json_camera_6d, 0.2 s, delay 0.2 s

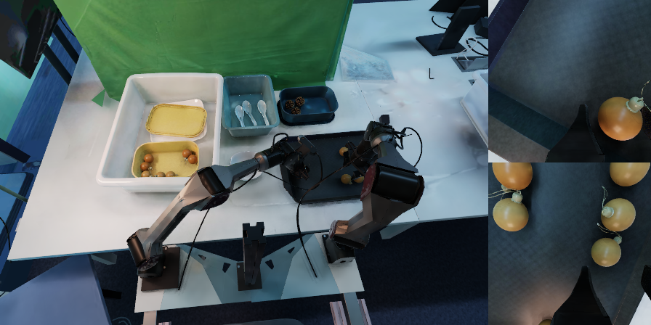R 383 30 922, 0 52 85, 27 82 -50, 51. L 210 21 990, 39 24 89, 55 71 -43, 51. Camera 893, -1 -51 -86
{"right": {"position": [0.383, 0.030, 0.922], "rotation": [0.964, -0.227, 0.140, 0.267, 0.824, -0.500], "gripper": 0.051}, "left": {"position": [0.210, 0.021, 0.990], "rotation": [0.737, -0.659, -0.149, 0.550, 0.714, -0.432], "gripper": 0.051}}

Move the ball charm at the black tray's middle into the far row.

{"right": {"position": [0.383, 0.030, 0.922], "rotation": [0.964, -0.227, 0.140, 0.266, 0.824, -0.500], "gripper": 0.052}, "left": {"position": [0.171, -0.001, 0.935], "rotation": [0.701, -0.705, -0.104, 0.612, 0.670, -0.419], "gripper": 0.052}}
